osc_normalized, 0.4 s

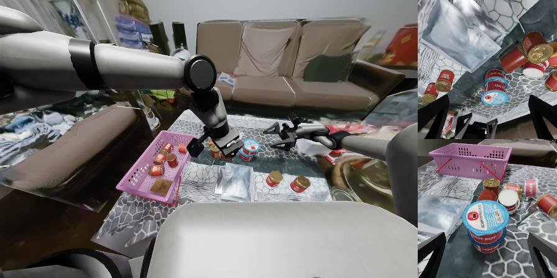R 458 -220 130, -2 96 -27, 100 2 0, 89. L 344 3 207, 16 -26 -95, 86 51 0, 89. Base. Camera 67 55 516, 71 1 -70, 0 -100 -2

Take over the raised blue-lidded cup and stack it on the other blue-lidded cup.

done
